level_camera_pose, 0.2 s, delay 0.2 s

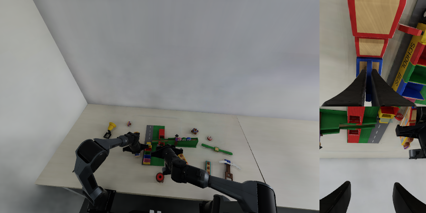R 40 652 322, -23 63 74, -97 -15 -17, 50. L -127 858 377, 0 100 0, 99 0 14, 6. Camera 906, 2 72 69, 100 -3 0
R510663330477563574403485483050 L468715344500600500599500514006

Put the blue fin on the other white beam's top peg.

R510663330477564574403485483050 L468715344500600500599500513025
